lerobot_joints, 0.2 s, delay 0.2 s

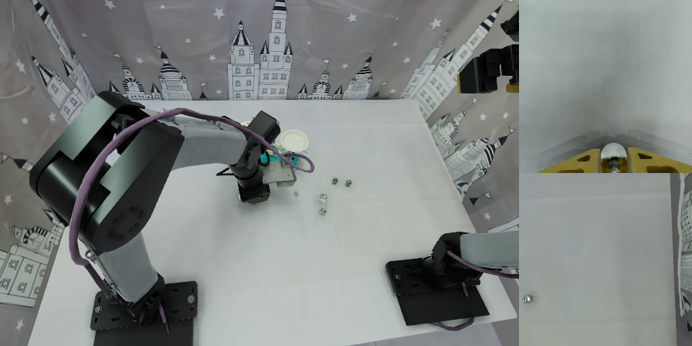R joints -14 76 96 -83 -5 -10, 272 -359 313, 46 -2 -89, -3 -100 0, 94. L joints -42 102 57 -33 11 40, 230 59 22, 2 -28 -96, -99 -11 2, 13. Camera -73 127 626, 51 -11 -85, -11 -99 6
{"right_j1.pos": -13.8, "right_j2.pos": 76.5, "right_j3.pos": 96.3, "right_j4.pos": -82.9, "right_j5.pos": -5.3, "right_j6.pos": -10.4, "right_grip.pos": 100, "left_j1.pos": -42.4, "left_j2.pos": 102.2, "left_j3.pos": 57.0, "left_j4.pos": -33.1, "left_j5.pos": 11.3, "left_j6.pos": 40.4, "left_grip.pos": 14}

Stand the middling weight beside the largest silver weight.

{"right_j1.pos": -13.8, "right_j2.pos": 76.5, "right_j3.pos": 96.3, "right_j4.pos": -82.9, "right_j5.pos": -5.3, "right_j6.pos": -10.4, "right_grip.pos": 100, "left_j1.pos": -42.1, "left_j2.pos": 101.9, "left_j3.pos": 56.9, "left_j4.pos": -33.2, "left_j5.pos": 11.6, "left_j6.pos": 40.6, "left_grip.pos": 30}
